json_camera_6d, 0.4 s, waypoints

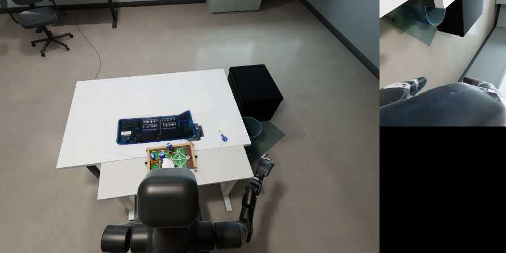R 466 201 1220, 36 -25 90, 13 -94 -32, 48, tips -34 81 169, -36 148 180, -33 94 115, -52 94 112, -70 99 108. L -169 249 1258, -54 7 84, 37 -88 31, 14, tips 3 93 163, 5 134 174, 14 99 111, 32 102 111, 50 107 111. Camera 1237, 2 -57 -82
{"right": {"position": [0.466, 0.201, 1.220], "rotation": [-0.923, -0.231, 0.307, 0.131, -0.940, -0.316], "gripper": 0.048, "thumb": [-0.034, 0.081, 0.169], "index": [-0.036, 0.148, 0.180], "middle": [-0.033, 0.094, 0.115], "ring": [-0.052, 0.094, 0.112], "little": [-0.070, 0.099, 0.108]}, "left": {"position": [-0.169, 0.249, 1.258], "rotation": [-0.761, -0.474, -0.443, 0.367, -0.878, 0.308], "gripper": 0.014, "thumb": [0.003, 0.093, 0.163], "index": [0.005, 0.134, 0.174], "middle": [0.014, 0.099, 0.111], "ring": [0.032, 0.102, 0.111], "little": [0.050, 0.107, 0.111]}}

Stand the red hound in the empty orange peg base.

{"right": {"position": [0.466, 0.201, 1.219], "rotation": [-0.924, -0.231, 0.305, 0.130, -0.939, -0.318], "gripper": 0.052, "thumb": [-0.034, 0.082, 0.169], "index": [-0.036, 0.146, 0.180], "middle": [-0.033, 0.094, 0.115], "ring": [-0.052, 0.094, 0.112], "little": [-0.070, 0.099, 0.108]}, "left": {"position": [-0.169, 0.254, 1.266], "rotation": [-0.763, -0.471, -0.442, 0.365, -0.879, 0.306], "gripper": 0.006, "thumb": [0.003, 0.093, 0.163], "index": [0.005, 0.134, 0.174], "middle": [0.014, 0.099, 0.111], "ring": [0.032, 0.102, 0.111], "little": [0.050, 0.107, 0.110]}}
